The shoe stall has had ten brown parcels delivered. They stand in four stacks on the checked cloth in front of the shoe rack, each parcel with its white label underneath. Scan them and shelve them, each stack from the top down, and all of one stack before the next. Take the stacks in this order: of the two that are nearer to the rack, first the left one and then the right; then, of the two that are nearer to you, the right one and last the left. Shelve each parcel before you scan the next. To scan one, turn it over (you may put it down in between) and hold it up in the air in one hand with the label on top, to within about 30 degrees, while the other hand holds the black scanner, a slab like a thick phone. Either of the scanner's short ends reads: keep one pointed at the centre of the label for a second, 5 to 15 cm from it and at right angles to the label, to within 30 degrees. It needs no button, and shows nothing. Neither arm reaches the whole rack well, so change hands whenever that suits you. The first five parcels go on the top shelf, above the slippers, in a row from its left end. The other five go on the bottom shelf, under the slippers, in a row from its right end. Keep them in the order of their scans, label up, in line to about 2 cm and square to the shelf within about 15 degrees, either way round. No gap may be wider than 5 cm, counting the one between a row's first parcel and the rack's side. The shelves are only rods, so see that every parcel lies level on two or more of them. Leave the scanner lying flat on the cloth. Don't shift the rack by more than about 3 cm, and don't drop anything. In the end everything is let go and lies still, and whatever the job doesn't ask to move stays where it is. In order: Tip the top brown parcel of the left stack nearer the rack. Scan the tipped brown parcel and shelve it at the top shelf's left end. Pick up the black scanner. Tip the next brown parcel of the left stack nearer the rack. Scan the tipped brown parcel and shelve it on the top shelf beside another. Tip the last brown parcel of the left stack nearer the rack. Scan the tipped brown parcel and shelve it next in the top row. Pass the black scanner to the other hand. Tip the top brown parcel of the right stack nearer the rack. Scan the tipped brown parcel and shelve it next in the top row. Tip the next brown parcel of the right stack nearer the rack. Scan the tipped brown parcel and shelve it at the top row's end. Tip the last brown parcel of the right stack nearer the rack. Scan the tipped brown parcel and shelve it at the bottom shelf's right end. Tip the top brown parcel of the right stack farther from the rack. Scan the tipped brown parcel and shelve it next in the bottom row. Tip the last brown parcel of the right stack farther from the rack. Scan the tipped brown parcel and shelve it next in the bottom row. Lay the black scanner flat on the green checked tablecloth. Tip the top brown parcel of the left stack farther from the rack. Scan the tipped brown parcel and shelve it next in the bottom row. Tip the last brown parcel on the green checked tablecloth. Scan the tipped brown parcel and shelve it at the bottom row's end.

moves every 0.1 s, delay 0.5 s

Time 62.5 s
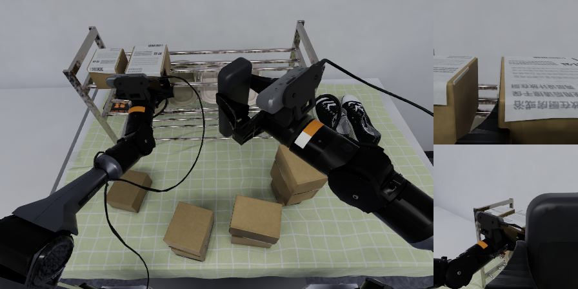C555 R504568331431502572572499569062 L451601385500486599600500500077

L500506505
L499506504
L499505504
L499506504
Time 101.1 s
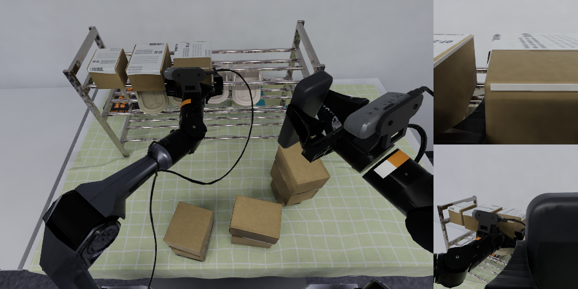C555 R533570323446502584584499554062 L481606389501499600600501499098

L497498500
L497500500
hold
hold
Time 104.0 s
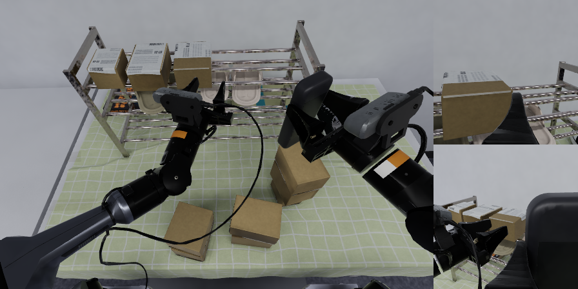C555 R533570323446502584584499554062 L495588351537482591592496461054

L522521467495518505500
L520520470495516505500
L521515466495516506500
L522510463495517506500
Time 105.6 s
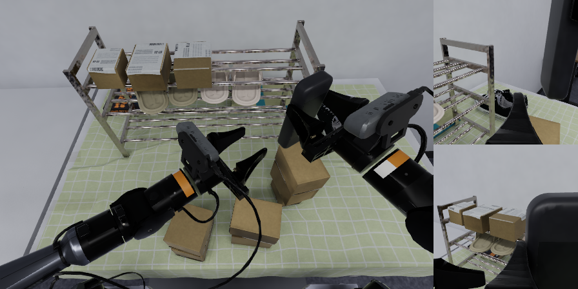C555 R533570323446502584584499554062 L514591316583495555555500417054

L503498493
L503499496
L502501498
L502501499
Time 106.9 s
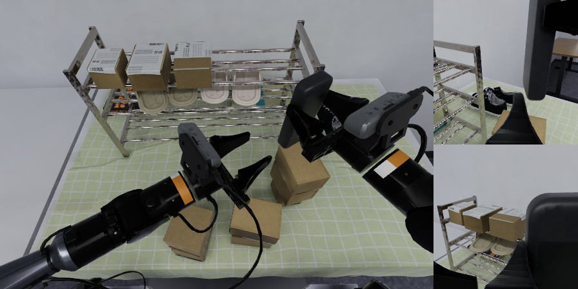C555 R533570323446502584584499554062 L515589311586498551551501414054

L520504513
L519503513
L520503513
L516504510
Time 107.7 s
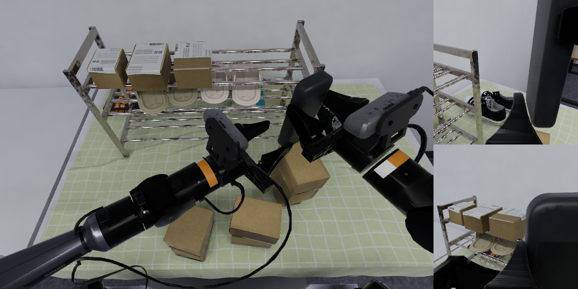C555 R533570323446502584584499554062 L526588318585498552552499415054

L509503507
L509503506
L509502506
L506502505501500500460
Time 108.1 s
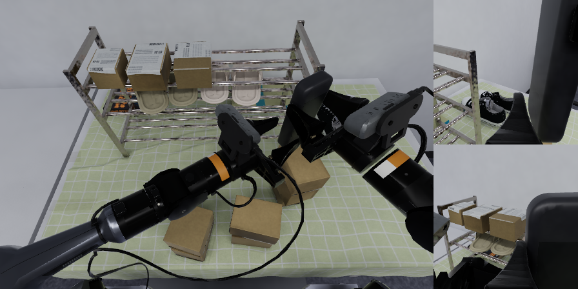C555 R533570323446502584584499554062 L530588320586499552552499414054

L504502503501500500460
L502502502501500500461
L501501503501500500476
L501501503501500500476
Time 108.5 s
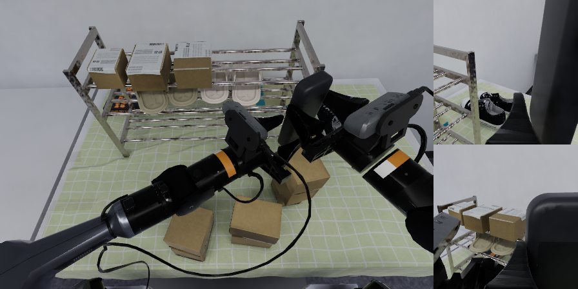C555 R533570323446502584584499554062 L532589322586499552552499414054

L501501503500500500476
L501501502
L501501502
L501501502
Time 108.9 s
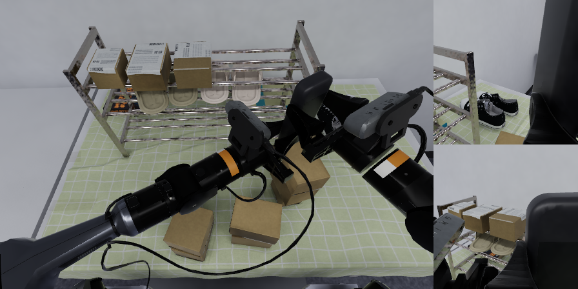C555 R533570324446502584584499554062 L533589322586499552552499414024

L500501502
hold
hold
R499500499500500500526
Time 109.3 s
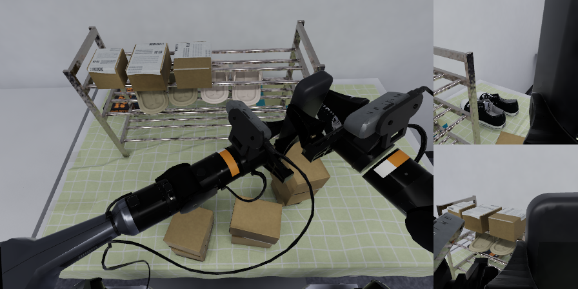C555 R533570324446502584584499554062 L533589322586499551551500414024

R499500499500500500526
R499500500500500500521
R500504501 L498494498
R500505501 L496488497503500497490
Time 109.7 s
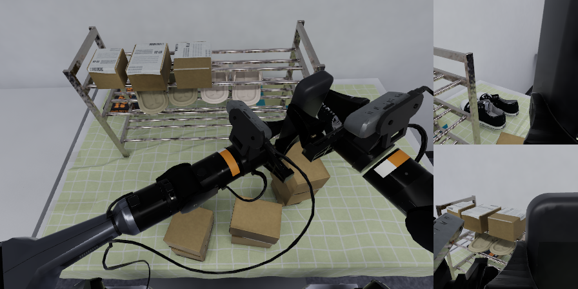C555 R534570324447502585585499553062 L533589322586499551551500414024

R500505500 L496487497503500497490
R499505500 L496488498503500497490
R499505500 L497489498502500497490
R500505501 L498492499
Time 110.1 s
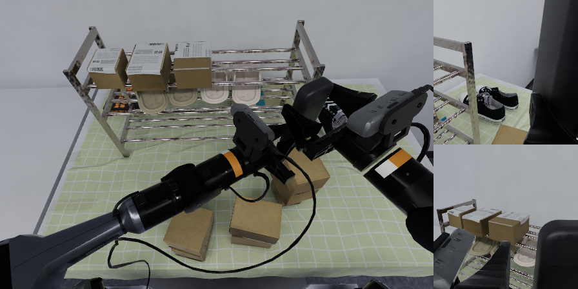C555 R533568323447500585585499553086 L535593323586503551551499414024

R500504501 L499496499
R500503500
hold
hold
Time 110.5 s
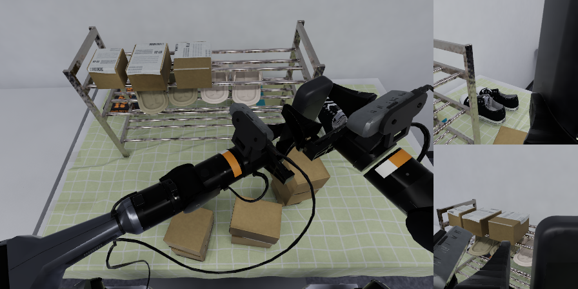C555 R533568323447500585585499553086 L534591322586501551551499414024

hold
hold
hold
R503501495
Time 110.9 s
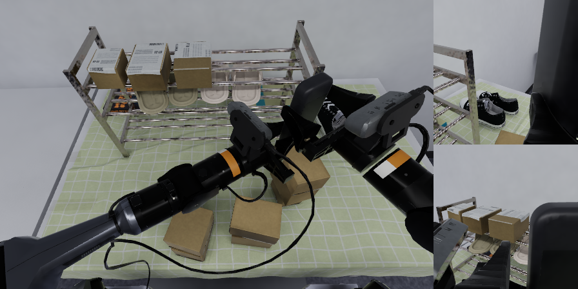C555 R533569324447501585585499553086 L534590322586499551551499414024

R506502490
R512504482499500499500
R517505476498501499500
R515516484493502496514
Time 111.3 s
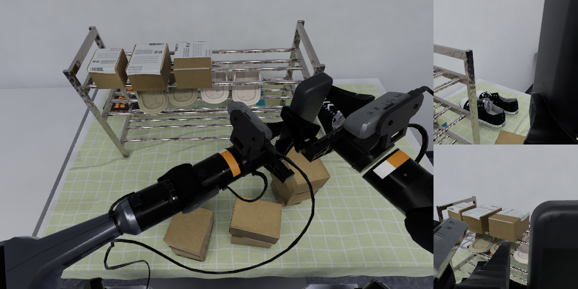C555 R533570323447501584584499554086 L534590322586499551551499414024

R513525494489503494514
R509535506485505493507 L494498502500498500490
R507542515482506492500 L487496504501497500490
R505534515485506493500 L486496504
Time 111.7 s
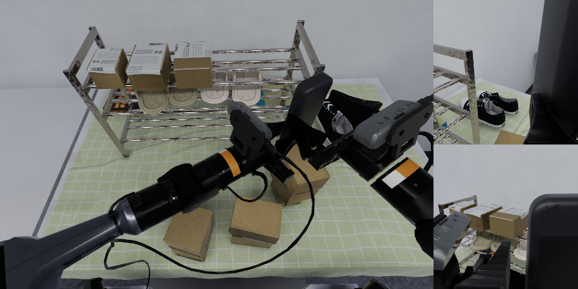C555 R536570318446502584584499554086 L534590322586499551551499414024

R506535515485506493500 L477497507500495500490
R507534515485506493500 L468499509499494500490
R507531514486506494500 L465501510499493501490
R508531512486506494500 L462501509498492501490
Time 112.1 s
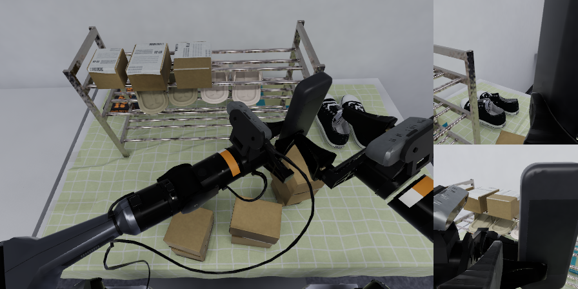C555 R540578316449516585586500551099 L532589323585499552552500415024

R509530511486506494500 L460502508499492502490
R510530511486507494500 L459505507499492503490
R512531509485507494500 L458506506498492502490
R514532508485508493500 L458508505498491502490
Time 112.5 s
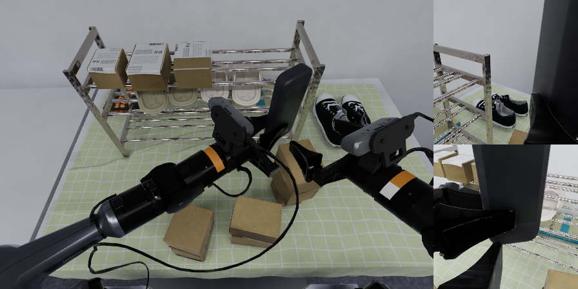C555 R541590320456534583588501547099 L523586326581497558558499418024

R513528507486507494500 L463509503498492502490
R515529506485508494500 L471509502498494503490
R516529504485508494500 L479509501498496502490
R514526503487507495500 L485509501498497502490
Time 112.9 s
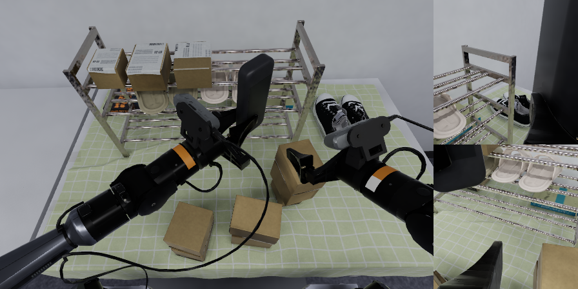C555 R544601323463550578591502541099 L508585328575496566566500425024

R513522502488507495500 L493509501497498502490
R512518502490506495500 L498508501498500503490
R512515502491506496500 L501508501498500503490
R511511502493505497500 L501508501498500502490
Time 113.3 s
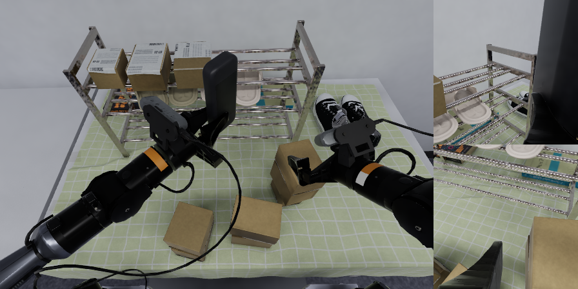C555 R548612324472565570594502535099 L497584329570495572572500430024

R509509503495505498500 L501507501
R507507503496504498500 L501507501
R506507502496504498500 L501507501
R507507502495504498500 L501505501
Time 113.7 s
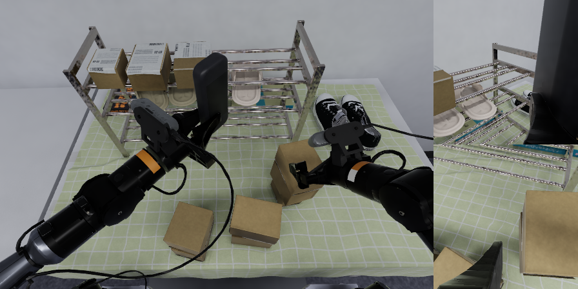C555 R550620323479576562595502530099 L495585329569496572572500431024

R508508502495504498500 L501504501
R507506502496503498500 L500502501
R505503503498503499500
R503501503
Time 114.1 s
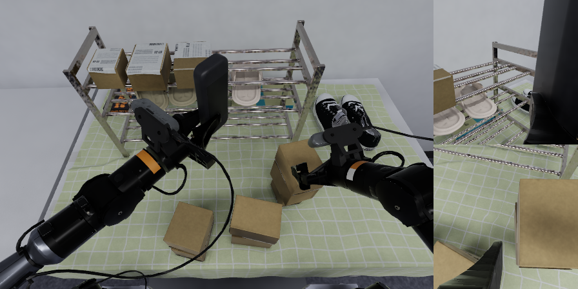C555 R552622323482579558596501528099 L495586329569497572572500431024

R503500503
R503500503
R503500503
R502500503
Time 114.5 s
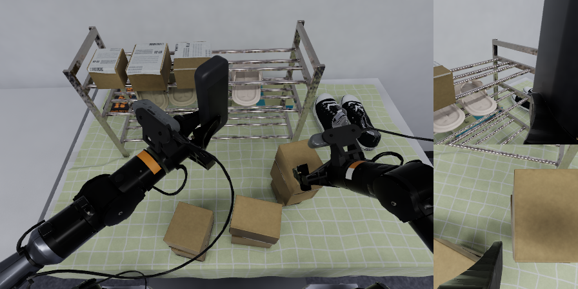C555 R554624323484582555597501526099 L495586329569498573573500431024

R502499502
R501499501
hold
hold
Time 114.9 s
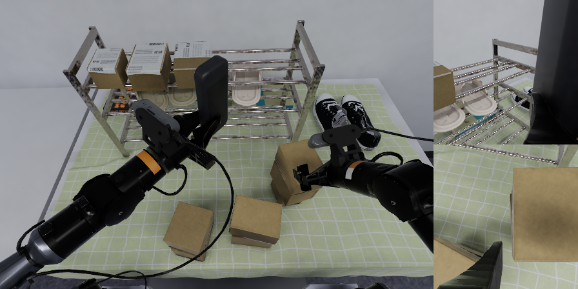C555 R554625323485582555597501525099 L495586329569498573573499431024

hold
hold
R499503504497500499500
R499506507494500498500
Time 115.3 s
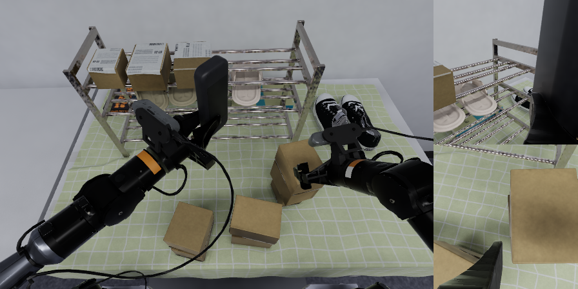C555 R554624323486582555597501524099 L495586329569498573573499431024

R498514514488500497500
R497520519483500496500
R496526518482499496500
R496528513483498497500
R497522507488498498500
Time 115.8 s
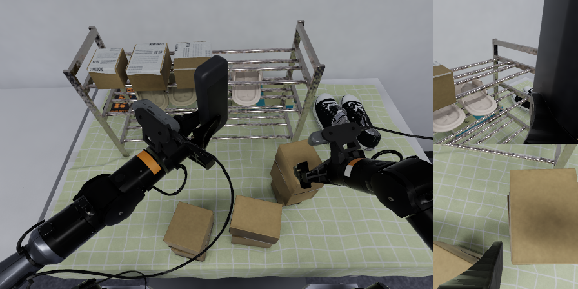C555 R554625325487584553597500523099 L495586329569498573573499431024

R498519502491498499500
R498516500494499500500
R498515499495499500500
R498514498496499500500
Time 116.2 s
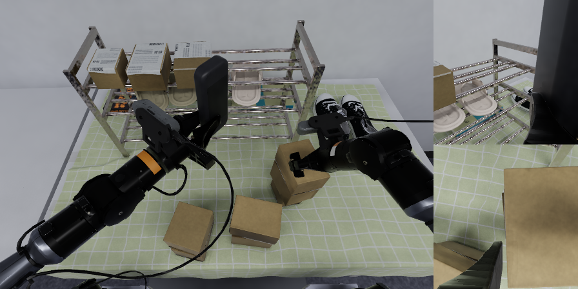C555 R554633331492593536597500522099 L495587329569498573573499431024

R498513497496499500500
R498510498497499500500
R498510499
R498511498497499501500
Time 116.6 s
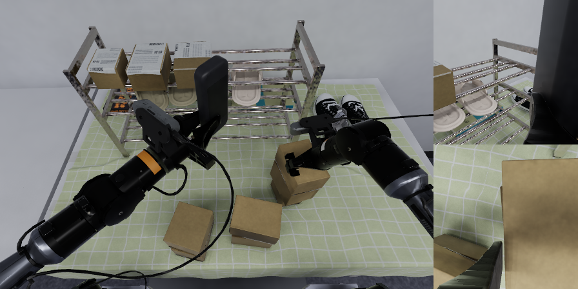C555 R554639333493596529597500523099 L495587329569498573573499431024

R498511498497499501500
R498509499
R498506499
R498504499
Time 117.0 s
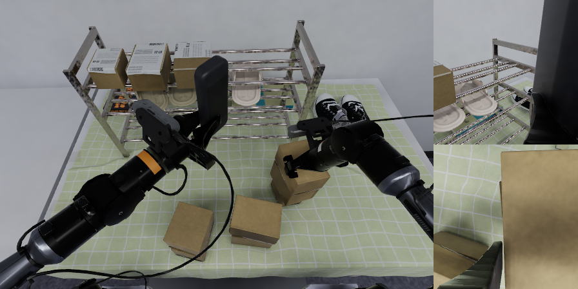C555 R554642332494597525597500523099 L495587329569498573573499431024

R498503499
R498502499
R498502499
hold
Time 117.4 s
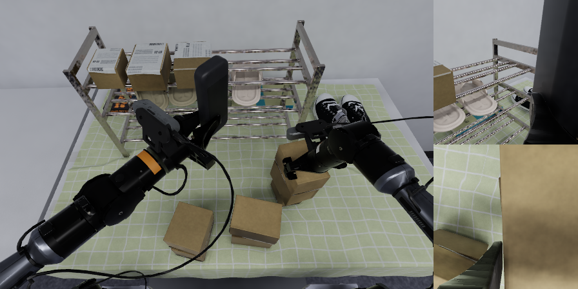C555 R554644332495597523597500523099 L495587329569498573573499431024

hold
hold
hold
hold
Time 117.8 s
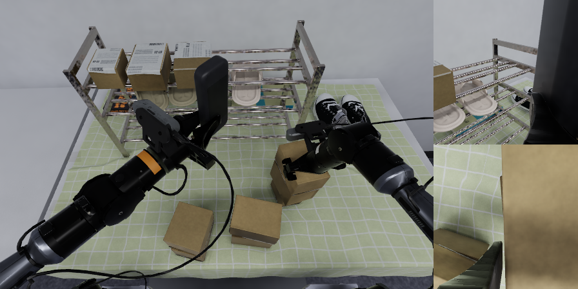C555 R554645332494597523597501523099 L495587329569498573573499431024

R500499500500500500495
R500499500500500500495
R500499500500500500495
R500499500500500500495
R500499500500500500495
R500499500500500500495
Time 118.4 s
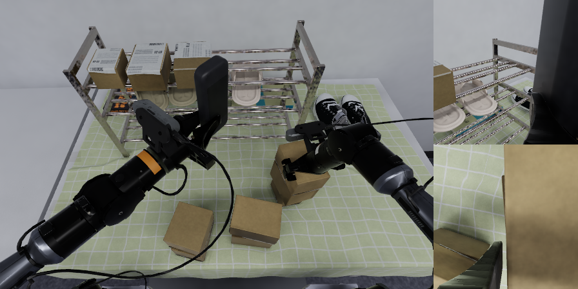C555 R553645332493597522597501523098 L495587329569498573573499431024

R500499500500500500495
R500499500500500500495
R500499500500500500495
R500499500500500500495
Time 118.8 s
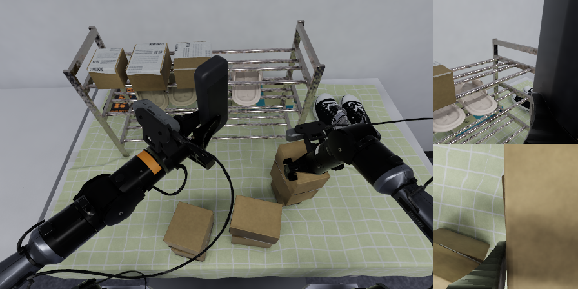C555 R553645332493597522597501523090 L495587329569498573573499431024

R500500500500500499495
R501500500500500499495
R500500500500500500495
R500500500500500500495
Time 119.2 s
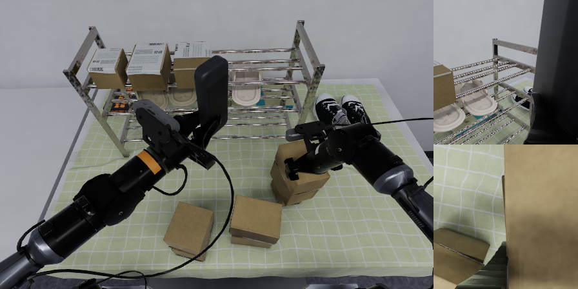C555 R553645332493597522597501523084 L495587329569498573573499431024

R500494500501500500508
R500489501503500500500
R500478502509500502500
R499468503514500503500
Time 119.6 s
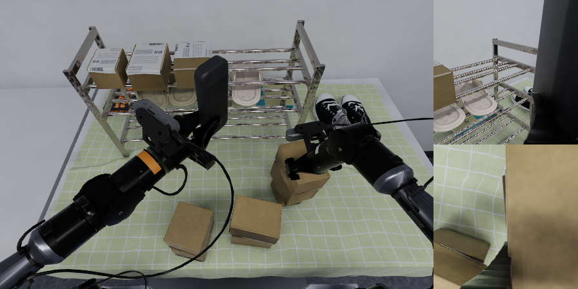C555 R553645332493597522597501523081 L495587329569498573573499431024

R499467505520499505500
R498471507524499506500
R497482508525498506500
R497489509525498506500
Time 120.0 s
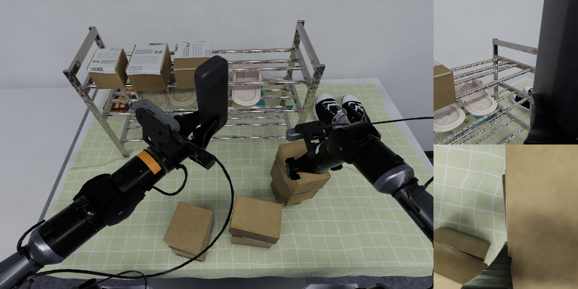C555 R554643331493597523597501523081 L495587329569498573573499431024

R496492510526497507500
R496491511526497507500
R495490510527496507500
R494489510527497508500
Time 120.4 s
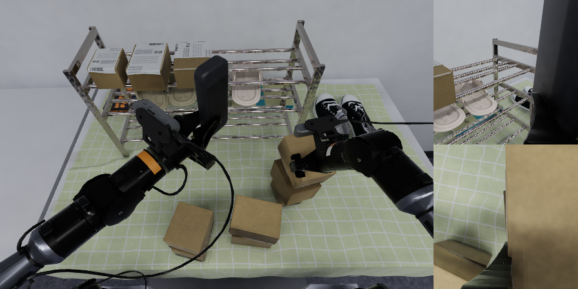C555 R554635332488589543597501524081 L495587329569498573573499431024

R497489511527498508500
R499488512527499507500
R501488513528501507500
R502489512528502507500
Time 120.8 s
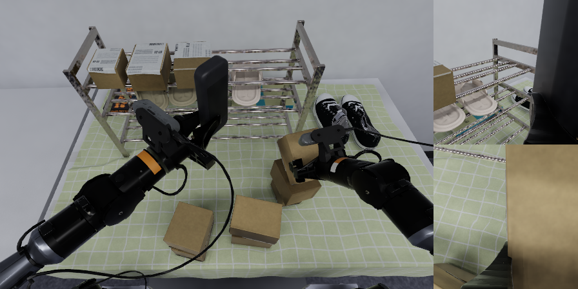C555 R553635333481575563596500528081 L495587329569498573573499431024

R499489510528501508500
R495488506527498509500
R492489505525497509500
R492490504524497509500
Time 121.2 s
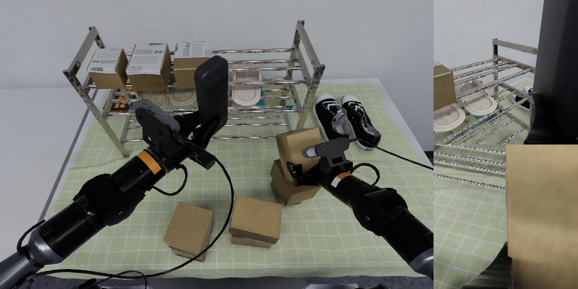C555 R552635335475556579595500530081 L495587329569498573573499431024

R496492504522499508500
R498493504521500507500
R499499502517500505500
R500504501513500504500
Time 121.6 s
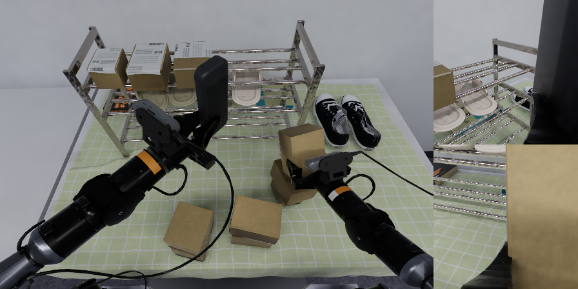C555 R552635337472533590595499530081 L495587329569498573573499431024

R501507497508500502500
R502506495505501501500
R502507494
R503508493
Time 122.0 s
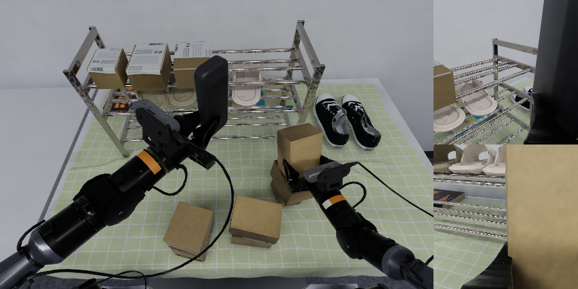C555 R551637338470514594595499530081 L495587329569498573573499431024

R504509491499500499500
R504510490
R504511490496500498500
R504512489496500498500
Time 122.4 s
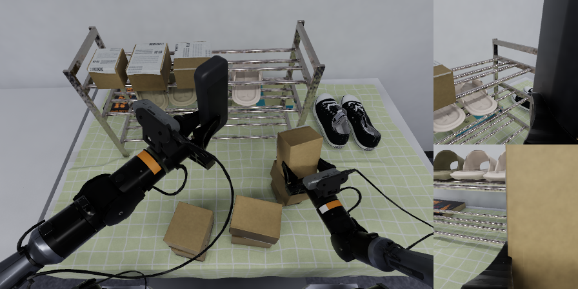C555 R551639338470507595595499530081 L495587329569498573573499431024

R504513489495500498500
R503513491495500498500
R502512493496500498500
R502512495496500498500
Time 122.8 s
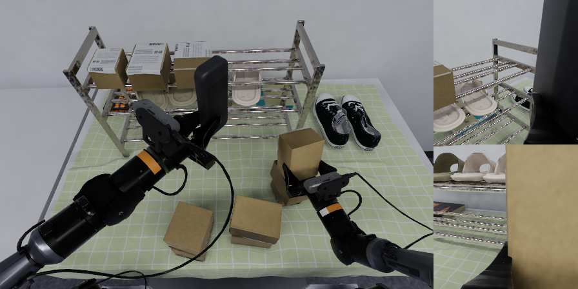C555 R551639336470506595595499530081 L495587329569498573573499431024

R502511495496500499500
R502511495496500499500
R502511495496500499500
R502510496497500499500
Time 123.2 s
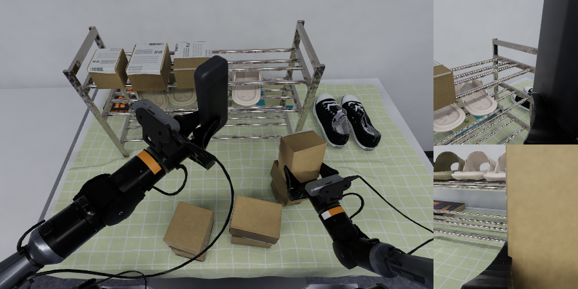C555 R552640335470507595595499530081 L495587329569498573573499431024

R501509497497500499500
R501507498
R500507499
R500506499
R500505499
